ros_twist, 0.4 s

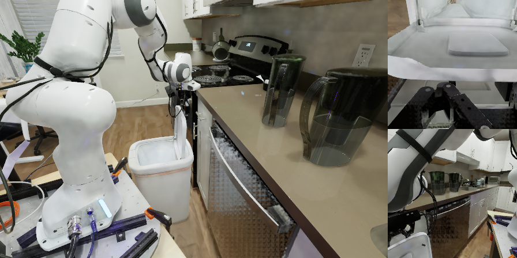R 570 318 -115, 0 0 -100, 40 91 0, 55. Camera -15 -499 349, 55 69 -48, 78 -62 0

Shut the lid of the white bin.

twist: {linear: {x: -0.110, y: 0.048, z: -0.001}, angular: {x: 0.00, y: 0.00, z: 0.00}}
gripper: {position: 0.054}
